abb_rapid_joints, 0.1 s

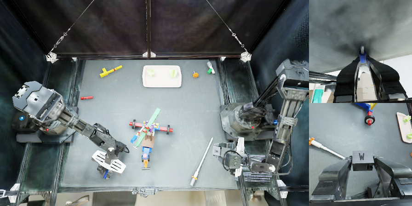R joints 80 -9 47 -47 79 98, -162 -289 136, 38 66 -65, 90 -10 43, 37. L joints -25 19 30 -40 49 -60, -252 206 13, -44 23 -87, -46 -89 0, 12. Camera -319 -5 974, 41 -2 -91, -2 -100 2
T_ROB_R: MoveAbsJ [80.4,-9.0,46.9,-46.5,79.3,98.3], vmax, fine, tool0;
T_ROB_R: g_MoveTo 37.3;
T_ROB_L: MoveAbsJ [-25.2,19.4,29.7,-40.1,49.4,-60.1], vmax, fine, tool0;
T_ROB_L: g_MoveTo 11.6;

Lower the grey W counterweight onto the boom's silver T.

T_ROB_R: MoveAbsJ [85.0,-5.9,50.7,-54.9,83.2,101.1], vmax, fine, tool0;
T_ROB_R: g_MoveTo 0.0;
T_ROB_L: g_MoveTo 0.0;
